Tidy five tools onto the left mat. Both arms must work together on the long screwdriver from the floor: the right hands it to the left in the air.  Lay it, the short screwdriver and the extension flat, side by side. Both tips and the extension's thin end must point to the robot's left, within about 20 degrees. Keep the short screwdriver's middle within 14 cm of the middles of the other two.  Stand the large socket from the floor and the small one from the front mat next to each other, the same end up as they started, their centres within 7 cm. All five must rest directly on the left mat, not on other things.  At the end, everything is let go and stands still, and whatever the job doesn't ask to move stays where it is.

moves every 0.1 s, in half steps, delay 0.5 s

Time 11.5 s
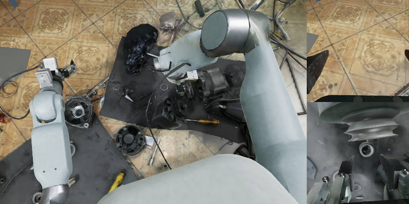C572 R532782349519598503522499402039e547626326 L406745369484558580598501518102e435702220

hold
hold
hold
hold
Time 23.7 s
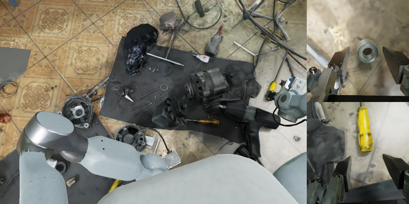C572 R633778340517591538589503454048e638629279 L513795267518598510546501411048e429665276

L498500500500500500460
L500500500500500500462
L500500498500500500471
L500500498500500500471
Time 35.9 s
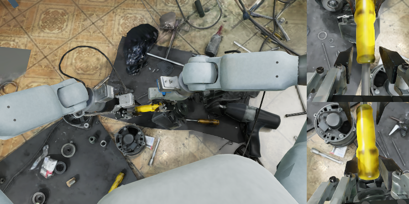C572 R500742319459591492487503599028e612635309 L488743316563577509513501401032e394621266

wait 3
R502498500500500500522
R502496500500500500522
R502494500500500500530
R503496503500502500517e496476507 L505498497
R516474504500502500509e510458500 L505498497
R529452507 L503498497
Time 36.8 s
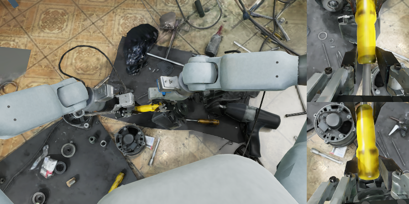C572 R500742319459591492487503599029e612635309 L488743316563577509513500401026e394622266

R552450506 L487506478500498498490
R568462506 L471514460
R590516501498506501500 L445526429498492500490
R599560499495510503500e549492450 L435532410498488500490
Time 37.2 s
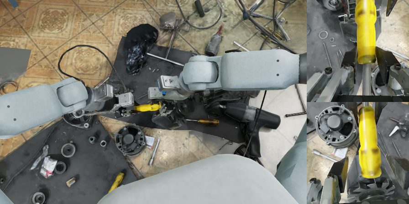C572 R500741319459591491487504599058e613632309 L488743316563577509513501401026e393622265

R615594491490514500495e542502453 L427540394498486500490
R616600495489516502495 L428542390498484500490e444520392
R620600498489518502491 L428544390498482500490e450524385
R627600496487518501494 L427546392499480498490
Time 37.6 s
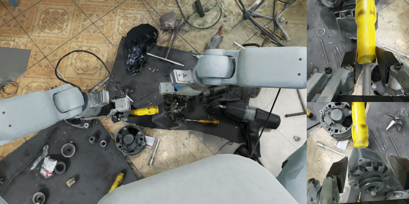C572 R511733320458590492487503599059e621625303 L483745311563577510515501401026e390622261

R627594496489518502492 L430550397499480498490
R630592498489518502495 L428558396496480499490
R626588498492514500495 L430564399498482500490
R622582499494512499500 L425570402498482500490e492526432
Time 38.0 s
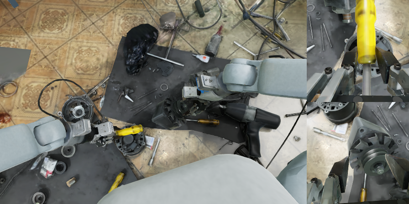C572 R530748320454588491495508600055e629626294 L468753292561578517525502403026e380624243

R594562496497508497500e502524492 L429574409498486500490e497534452
R571546497e501522494 L435576420498488501490
R535522500 L458564451500494502490
R518512500 L476556470
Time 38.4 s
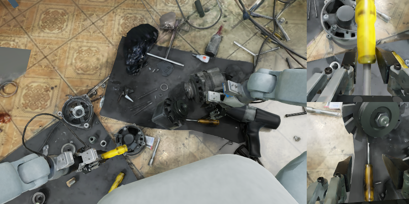C572 R549763319449586490504514599047e632628289 L456762275559577524536501407026e374627226

R504504499 L494528490
R504502499 L495510497
R504502499
R504502499
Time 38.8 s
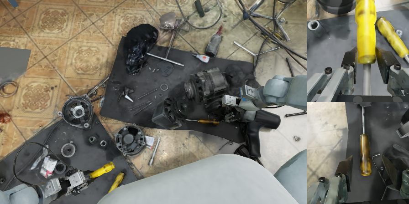C572 R568775319449586491509516598045e632632288 L441777256556577530546501411026e374633218

R504502499
hold
hold
hold
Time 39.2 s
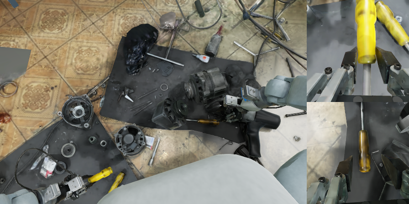C572 R569776319449586491510516598045e632633288 L440783254556577530546501411026e375638220

hold
L500530502
L500558502
L501562496
L497550495
L497530497
L500516500e504514493
L500508500500500500515e501510488
L500506498498500500515
L497504497498500500513
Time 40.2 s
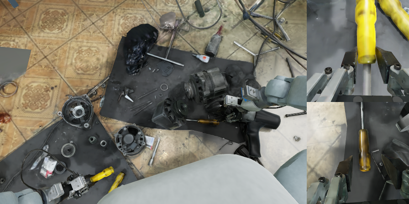C572 R569776319449586491510516598045e632633288 L440791254556577530546501411026e378645225

L498502500500500500505
hold
hold
hold
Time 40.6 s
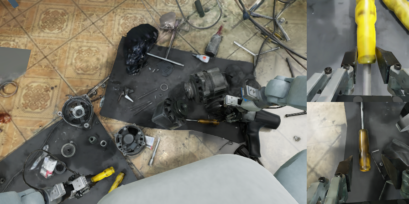C572 R569776319449586491510516598045e632633288 L440794254556577530546501411030e379648225

L502474499
L504444499
L534416514498492508500
L566402526495484513500
